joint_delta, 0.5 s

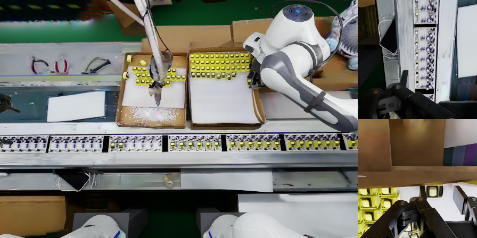R joints -79 78 83 -111 -81 100 -61, 578 -345 29, -2 -1 -100, -100 -3 2, 42. L joints -23 -39 51 -148 33 118 94, 338 433 201, 0 0 -100, 100 0 0, 88. Camera 191 -54 762, 29 1 -96, 0 -100 -1

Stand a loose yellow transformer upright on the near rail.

R504506493501492513488500 L500500500500500500500501
